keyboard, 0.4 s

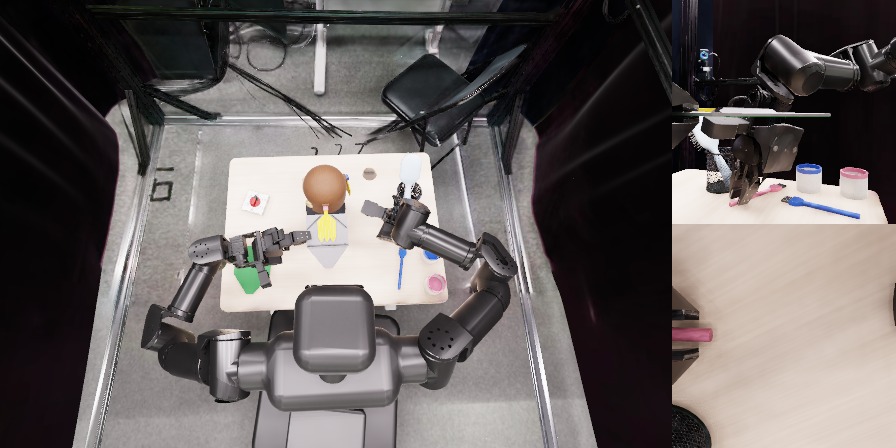R 209 1251 451, -4 95 29, 35 -26 90, 20. L -77 1070 340, 98 0 22, 0 100 0, 2. Camera 1270, 1 94 33, 100 -1 0

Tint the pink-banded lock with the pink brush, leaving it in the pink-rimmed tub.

R> d2 f3 w1 k10 l1 L> x2
